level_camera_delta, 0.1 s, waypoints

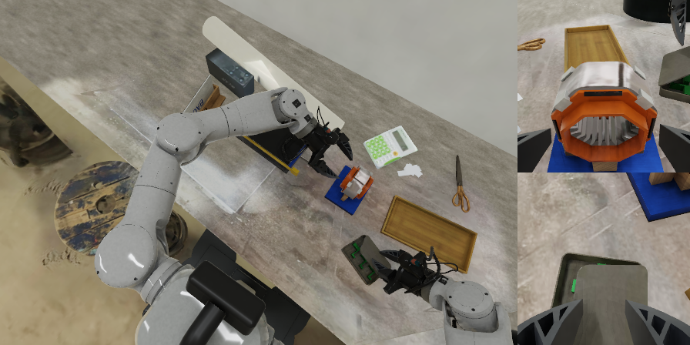R 357 865 44, -39 79 46, 78 2 63, 31. L 260 822 319, 71 47 -53, -60 1 -80, 84. Camera 954, 0 94 34, 100 0 0

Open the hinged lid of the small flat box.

R493493490520499483499 L500500500499499500500
